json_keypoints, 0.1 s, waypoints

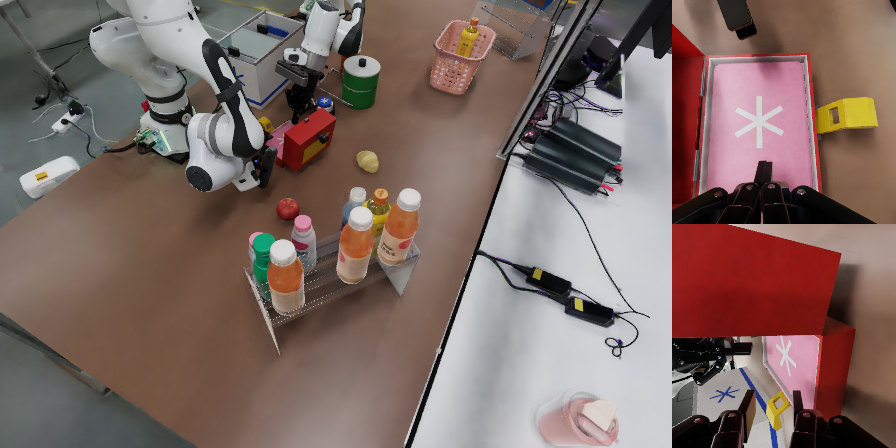R 298 -452 86, -13 90 -41, -9 -42 -90, 33. L 308 -302 76, -9 -42 -90, -98 21 0, 1. Camera 867 -1152 877, -24 54 -81, 88 47 5
{"right": {"points": [313.8, -560.0, 135.1, 300.6, -440.4, 110.2, 295.9, -462.8, 62.0]}, "left": {"points": [318.8, -251.4, 184.7, 297.9, -299.6, 76.3, 318.0, -303.9, 76.3]}}

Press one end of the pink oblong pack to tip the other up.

{"right": {"points": [315.6, -560.0, 134.2, 302.0, -440.1, 110.4, 297.3, -462.7, 61.1]}, "left": {"points": [319.8, -253.3, 159.6, 299.3, -302.1, 51.4, 318.9, -306.4, 51.5]}}
